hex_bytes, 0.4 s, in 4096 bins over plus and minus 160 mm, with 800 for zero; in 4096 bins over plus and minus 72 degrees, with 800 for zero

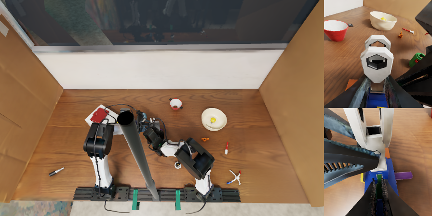R -65 948 446, -17 64 75, 98 7 16, 12. L -81 923 485, 94 29 15, 22 -21 -95, 18. Camera 1017, -1 83 55, 100 1 0

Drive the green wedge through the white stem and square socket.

7F68017D37FE7FB7FFBE87FF80D8057FD7FE800FFF
